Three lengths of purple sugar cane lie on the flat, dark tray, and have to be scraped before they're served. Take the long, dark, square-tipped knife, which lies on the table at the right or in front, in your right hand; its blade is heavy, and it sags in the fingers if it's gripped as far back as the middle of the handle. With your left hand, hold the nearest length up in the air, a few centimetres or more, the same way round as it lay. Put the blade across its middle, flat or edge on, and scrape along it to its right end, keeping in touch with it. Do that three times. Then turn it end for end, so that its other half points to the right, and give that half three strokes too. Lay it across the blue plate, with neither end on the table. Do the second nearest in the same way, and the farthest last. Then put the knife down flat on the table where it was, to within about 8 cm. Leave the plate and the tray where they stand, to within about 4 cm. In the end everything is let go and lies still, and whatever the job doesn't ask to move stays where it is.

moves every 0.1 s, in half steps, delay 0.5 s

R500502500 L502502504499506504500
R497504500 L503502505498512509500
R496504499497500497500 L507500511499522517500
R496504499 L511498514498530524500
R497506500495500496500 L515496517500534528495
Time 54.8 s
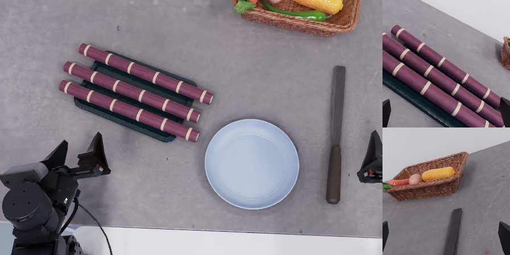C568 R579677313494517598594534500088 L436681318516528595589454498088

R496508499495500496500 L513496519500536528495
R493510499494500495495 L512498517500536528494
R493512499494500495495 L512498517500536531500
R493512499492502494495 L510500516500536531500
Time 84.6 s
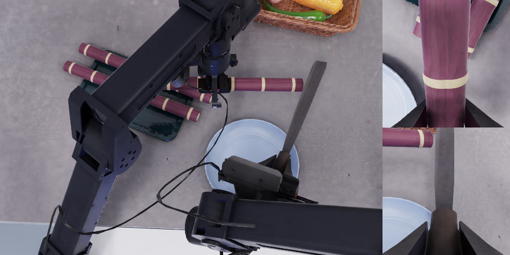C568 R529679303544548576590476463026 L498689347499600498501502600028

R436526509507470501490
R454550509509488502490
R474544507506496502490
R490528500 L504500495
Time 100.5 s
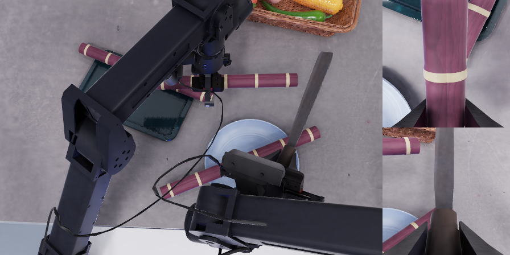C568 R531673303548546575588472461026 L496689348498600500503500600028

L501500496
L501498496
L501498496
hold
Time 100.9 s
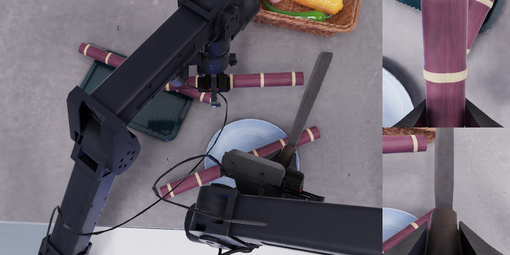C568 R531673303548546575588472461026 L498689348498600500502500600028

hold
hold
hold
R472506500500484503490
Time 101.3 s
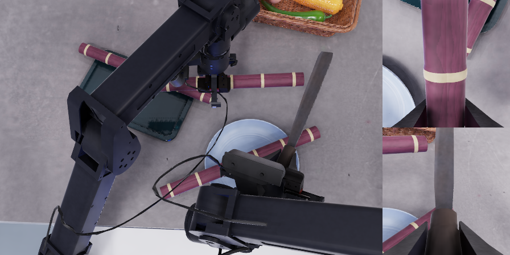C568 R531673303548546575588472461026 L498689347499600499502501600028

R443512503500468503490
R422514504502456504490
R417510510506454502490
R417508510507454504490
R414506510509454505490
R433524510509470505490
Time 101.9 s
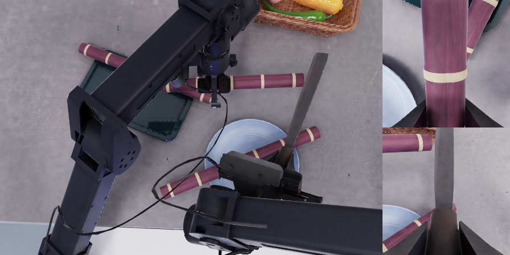C568 R527675303541549577591472468026 L498689347499600499502501600028

R451542509509486505490
R481532505505496504490
R496518499498498506490
R520506498495508506490 L503498503
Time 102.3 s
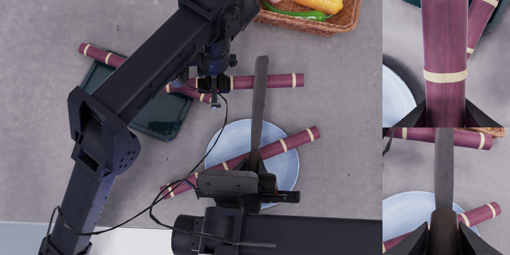C568 R514679303518550585596473496026 L498689347498600498502502600028

R538506498495516506490
R554506497496526505490
R558504498498534506490 L496502502
R558504498498538506490 L496502502
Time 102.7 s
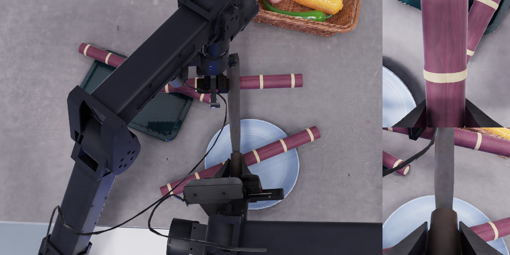C568 R510683304513545588596473500026 L498689347498600498501502600028

R559504497498540506490
R559504497498538506490
R561502495498538506490
R537476496499526504490
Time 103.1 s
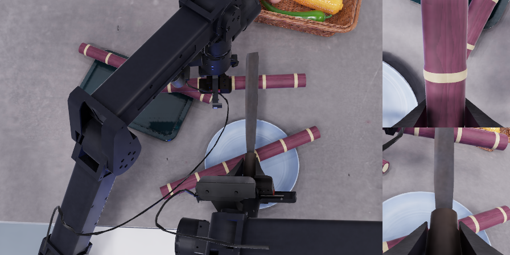C568 R519683304525545586595472487026 L499689347499600499502501600028

R517452495499512504490
R476460498500486503490
R445478501501468498490
R424494505501456498490
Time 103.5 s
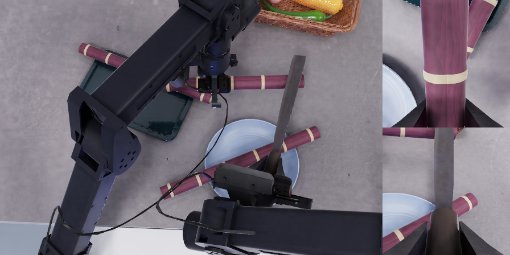C568 R529683304543546578590474465026 L498689347499600499502501600028

R418496508504454501490
R417498510507454501490
R414500510507454501490
R434524508509470502490
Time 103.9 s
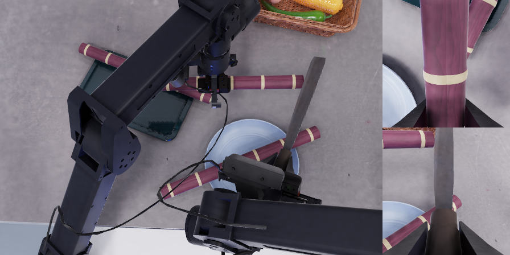C568 R527677303540548578591474468026 L498689347499600499502501600028

R452546508509486505490
R481538505505496504490
R497520500498498506490
R520508498495508506490 L501496498
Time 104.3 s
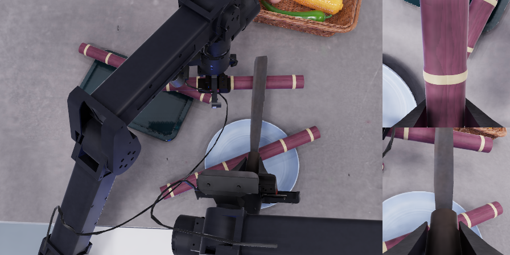C568 R514679303517550585596473496026 L498689347499600499502501600028

R537506499495516506490 L500496500
R552504499498526506490 L497496500
R555504499498532506490 L496496499
R558502498498538506490 L496496499
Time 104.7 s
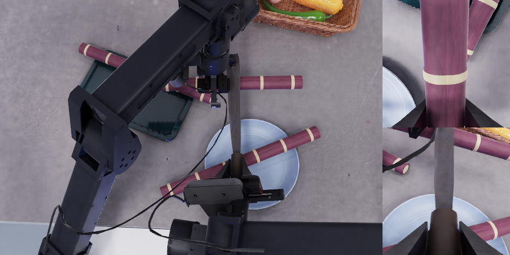C568 R510684304513545589596472500026 L498689347498600498501502600028

R559504497499540507490 L497498500
R561504495498540506490
R558502496498538506490
R537474496499524504490
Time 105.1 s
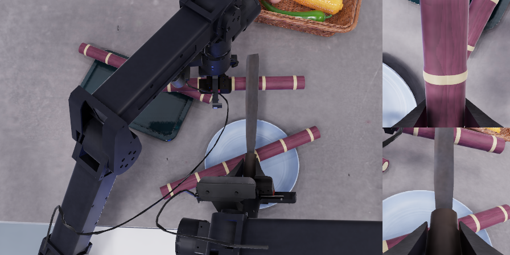C568 R519684304525545586595472487026 L499689347499600498502502600028

R515446497499512504490
R474452500500486503490
R446476503503468500490
R425496503503456497490
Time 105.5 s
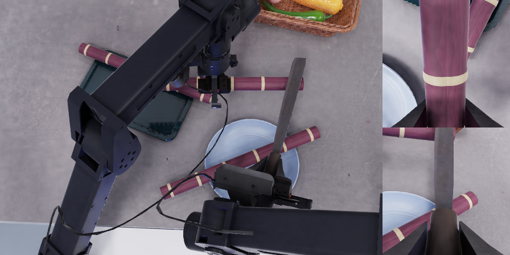C568 R529684304543546578590474465026 L498689347499600499502501600028

R418496508504454501490
R417496510507454501490
R416498511507454501490
R436524509509470502490
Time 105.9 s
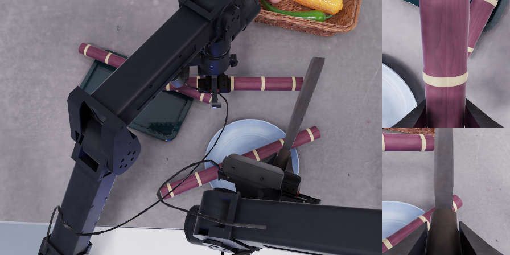C568 R527677303540548578591475468026 L498689347499600499502501600028

R454546509509488505490
R473542504505496504490
R488526498498498506490
R500510497495498506490
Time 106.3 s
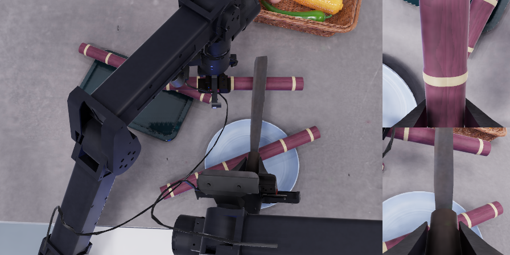C568 R514679303517550585596474496026 L498689347499600499502501600028

R519508495495506506490
R537508496495516506490
R551508498495526506490
R558506498498534506490 L494498501
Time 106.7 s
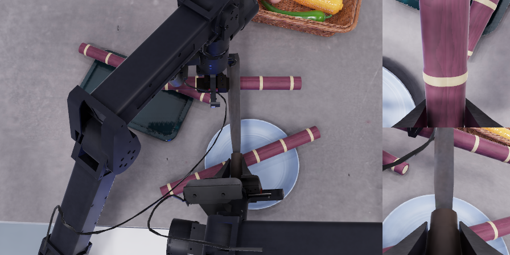C568 R510685304514544589596472499026 L497689347498600498501502600028

R558504498498538506490 L494498501
R559504497498538506490 L494500501
R559502497499538507490
R554502497501536506490
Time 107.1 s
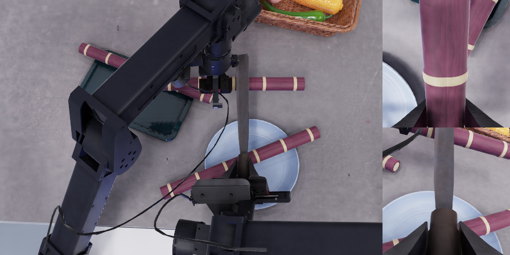C568 R516685304520545587596472492026 L499689347500600499502501600028

R535502498499524504490
R517470498499512502490
R504438498
R502448501
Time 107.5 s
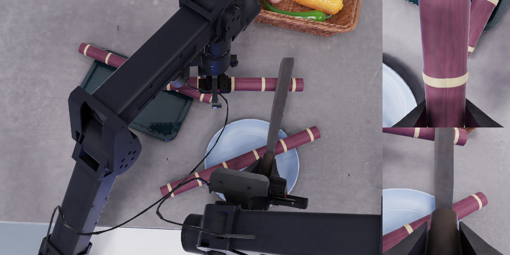C568 R527685304539546580592474471026 L498689347499600498502502600028

R504478501
hold
hold
hold
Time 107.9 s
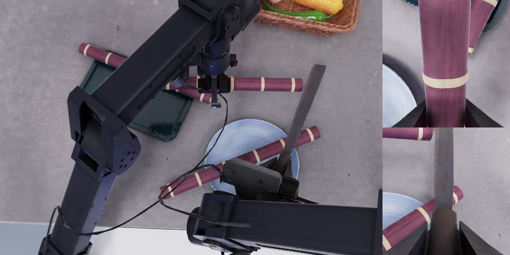C568 R531680303547548575588475461026 L498689347499600499502501600028

R499496502 L501500498500528500490
R499496502 L501500498500556500490
R502492501 L500500500500592500490
R499490502 L502500501500616500490
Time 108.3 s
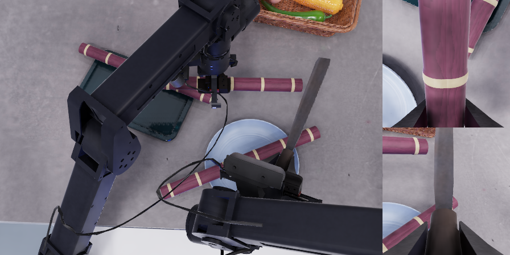C568 R531677303547547575588475461026 L498689347499600499502501600028

R499486502500498497490 L502500501500630500490
R499486502 L500500500500632500490
R502486501500500497490 L498504499499632502490
R502486501498500496490 L500504500499632502490
R502488501 L502504501499634502490
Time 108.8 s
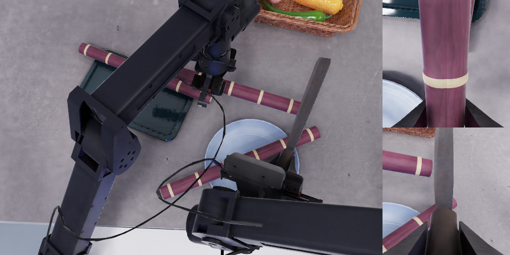C568 R531677303547547574588474461026 L499689348499600499549501587028

R502490501 L502504501500634500490
R502490501498500496490 L503504500500634500490
R502488501 L503504500500632500490
R503490500 L503502503500632500490
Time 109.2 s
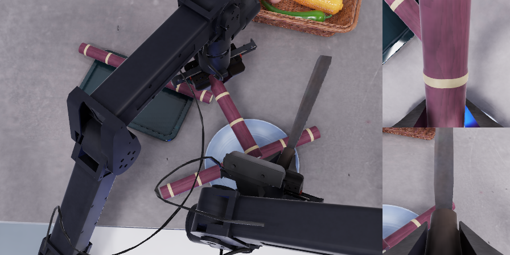C568 R531675303548547574588473461026 L500688348499600499597501524028

R503492500 L503502503500632500490
R506492499 L503500503498622499490
R506494499497500495490 L504502501498610499490
R506494499497500495490 L506504499500580497490
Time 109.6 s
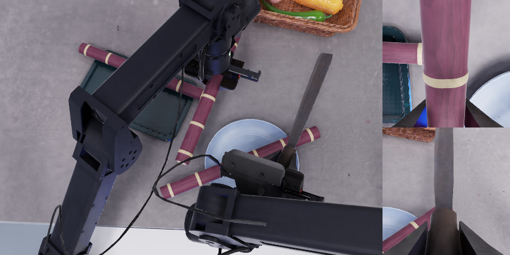C568 R531673303548547574588472461026 L501689347498600499583501445028

R506494499497500495490 L506504499500554497490
R507496498497500495490 L506500502500528497490
R507496498 L506496502501512496490
R507496498 L507498501
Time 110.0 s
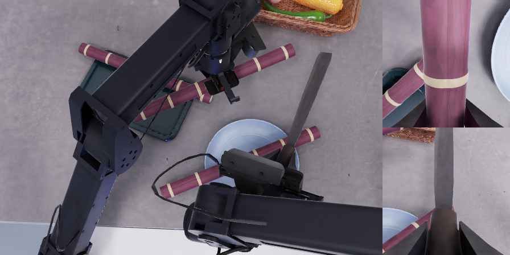C568 R531673304548547574588472461026 L501688346498600499523500403028

R507496498 L507500501
R507496498 L507498501
R507496498 L507498501
R507496498 L506498499
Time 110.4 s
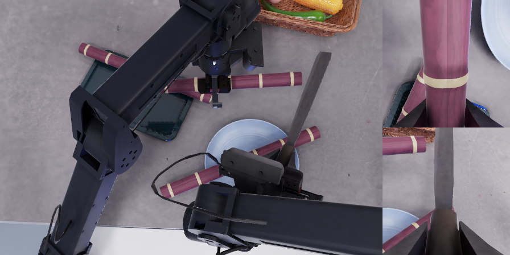C568 R531673304548547574588472461026 L500689346498600499500499400028

R506496499 L506498499
R506496499 L504498498
R506496499
R504496498
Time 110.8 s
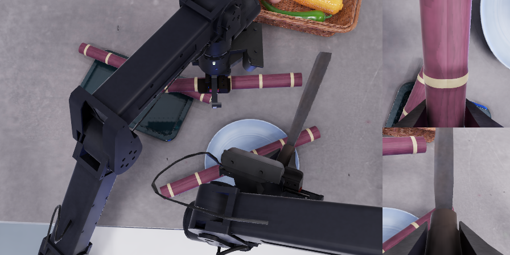C568 R531673304548547574588472461026 L500689346498600499499499400028

R505496497
R505496497
R507498498
R477504499501484496490
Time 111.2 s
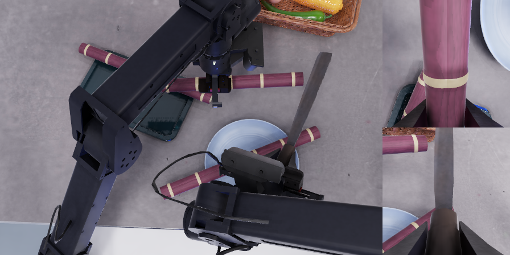C568 R531673304548547574588472461026 L501689346499600499499499400028

R449512499501468498490
R421516505505456507490
R396526513508454525490
R378532517511454537490
R374528516510456539490
R392538515512472539490
R410552512511488537490
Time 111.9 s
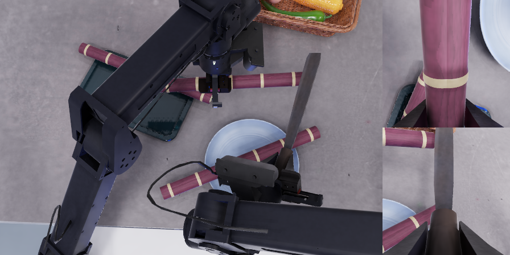C568 R529673302542546578588458477026 L501689346499600499499499400028

R438542509508498535490
R455526505502500538490
R477512502501508540490
R497508503502516538490
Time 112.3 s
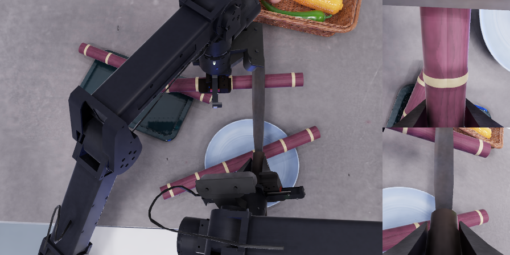C568 R517678303520547586592461500026 L501689345499600499499499400028

R513508503504528537490
R519508505505536538490 L496500502
R519510505507538539490 L496502502
R519512505508540538490 L496502502
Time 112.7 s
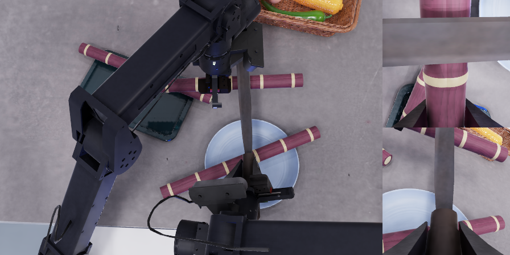C568 R516682303520544587592460500026 L501689345500600499499499400028

R517516504508540538490
R520518504509540536490
R499494504509526533490
R478470505509512533490
